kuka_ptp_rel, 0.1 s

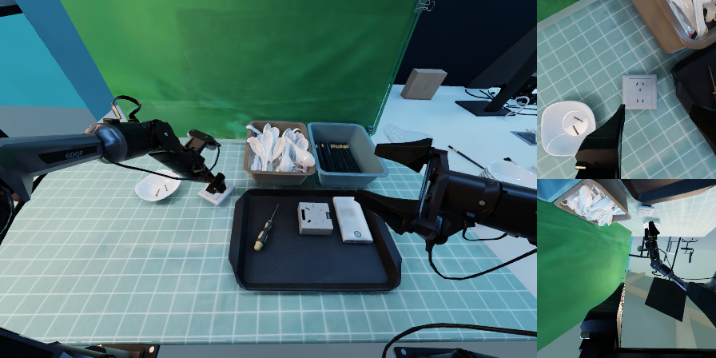R joints -10 54 -34 88 65 69, 235 -135 305, 55 82 -17, -84 53 -14, 99. L joints -9 99 -67 -16 40 33, 395 200 106, 35 -22 -91, -52 -86 0, 99. Camera 16 32 521, 68 -1 -73, 1 -100 2

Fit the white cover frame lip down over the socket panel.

R: GRIP(99.8)
L: PTP_REL {A1 0.01, A2 -0.01, A3 -0.07, A4 0.02, A5 0.07, A6 -0.02}
L: GRIP(99.8)
